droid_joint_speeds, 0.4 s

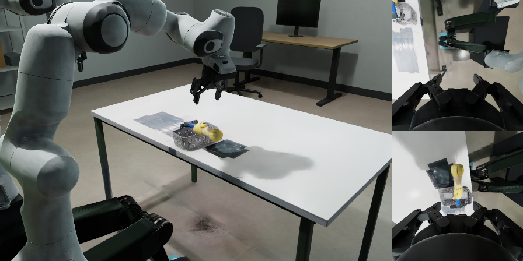R joints 2 18 1 -95 18 116 55, 665 -154 214, 7 29 -96, -97 24 0, 85. L joints 0 -42 -1 -140 -1 98 45, 329 238 315, 1 0 -100, -100 2 -1, 85. Camera -228 -992 608, 65 65 -39, 71 -71 -1

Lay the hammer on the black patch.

[0.05, 0.08, 0.04, 0.00, -0.03, 0.09, 0.04, 0.29, 0.00, 0.00, 0.00, 0.00, 0.00, 0.00, 0.00, 0.00]
